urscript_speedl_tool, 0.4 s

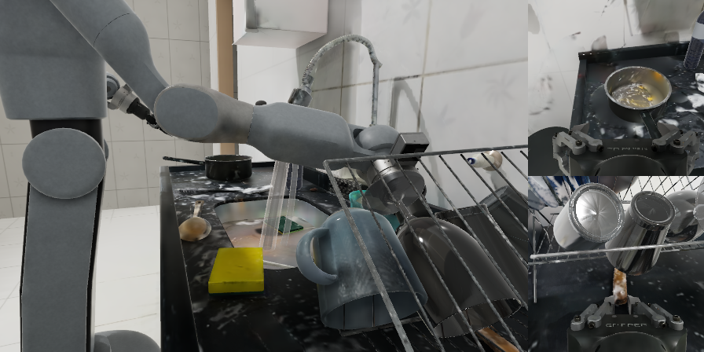R 240 232 335, 7 55 -83, -100 1 -8, 20. L -330 86 1169, 79 60 17, 20 2 -98, 102. Camera 245, 0 20 98, 100 0 0

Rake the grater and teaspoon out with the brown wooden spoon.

speedl(in_tool([-0.006, 0.021, -0.012, 0.02, -0.01, -0.01]), a=5) # right
rq_move(255) # right
speedl(in_tool([0.000, 0.000, 0.000, 0.00, 0.00, 0.00]), a=5) # left
rq_move(0) # left
